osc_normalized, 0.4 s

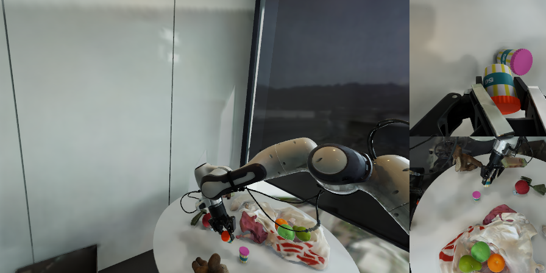R 592 180 86, -30 -36 -89, -72 -52 45, 42. Camera 2 529 639, 94 -32 -14, -32 -95 7

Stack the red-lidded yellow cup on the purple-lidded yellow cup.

[-0.051, -0.073, 0.028, 0.338, 0.217, 0.243, 0.95]
